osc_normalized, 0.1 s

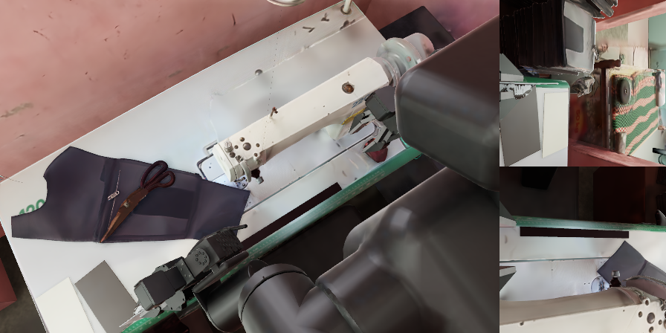R 197 -109 232, 1 47 -88, 100 -2 0, 40. L 145 440 173, -4 84 -55, 100 5 0, 10. Camera 83 240 939, 25 -15 -96, -53 -85 0

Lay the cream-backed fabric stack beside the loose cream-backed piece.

[0.000, 0.000, 0.000, 0.000, 0.000, 0.000, 0.26, 0.025, -0.008, -0.056, 0.003, -0.002, 0.000, 1.00]
